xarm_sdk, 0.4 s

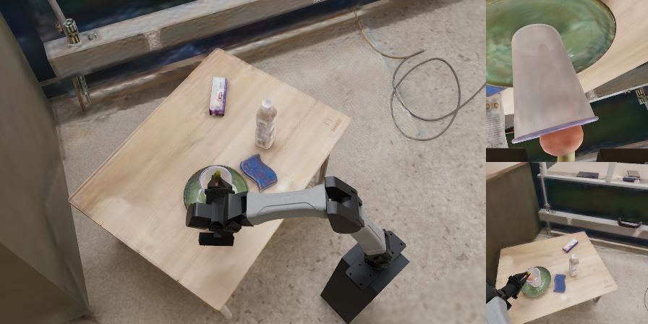R 435 232 178, 71 -34 -61, 59 77 26, 14. Camera -65 576 1311, 37 -33 -87, -66 -75 0
arm.set_servo_cartesian([435.2, 232.5, 177.7, 157.2, 48.5, 125.0])
arm.set_gripper_position(162)

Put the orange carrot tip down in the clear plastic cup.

arm.set_servo_cartesian([434.2, 229.8, 174.4, 159.4, 48.9, 126.7])
arm.set_gripper_position(0)
